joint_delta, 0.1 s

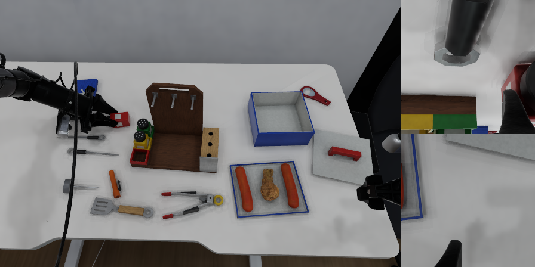R joints -21 69 -22 17 30 -33, 204 -352 155, 33 0 -94, -1 -100 0, 87. L joints 12 145 -96 -52 59 -54, 464 248 29, 12 -70 -71, 98 18 0, 32. Camera 9 -10 634, 56 1 -83, 2 -100 0

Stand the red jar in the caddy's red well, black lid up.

R500500500500500500501 L489435528521499492468
